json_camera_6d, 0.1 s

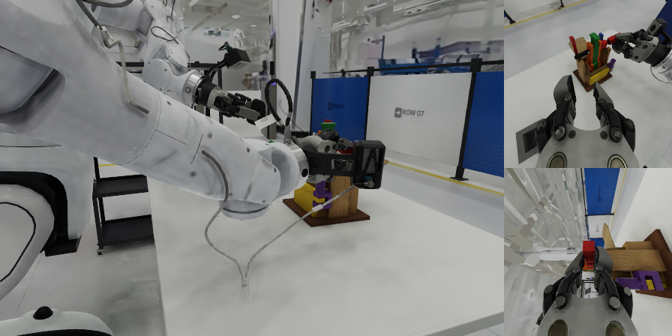R 177 -31 607, 77 -18 61, -1 95 30, 18. L 14 -121 753, 89 41 -22, -32 21 -92, 31. Camera 267, 0 -97 -24
{"right": {"position": [0.177, -0.031, 0.607], "rotation": [0.633, 0.236, -0.737, -0.007, 0.954, 0.299], "gripper": 0.018}, "left": {"position": [0.014, -0.121, 0.753], "rotation": [0.334, -0.888, -0.317, -0.323, 0.209, -0.923], "gripper": 0.031}}

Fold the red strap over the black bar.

{"right": {"position": [0.177, -0.029, 0.608], "rotation": [0.634, 0.236, -0.736, -0.007, 0.954, 0.299], "gripper": 0.000}, "left": {"position": [0.014, -0.121, 0.753], "rotation": [0.334, -0.887, -0.318, -0.324, 0.208, -0.923], "gripper": 0.030}}
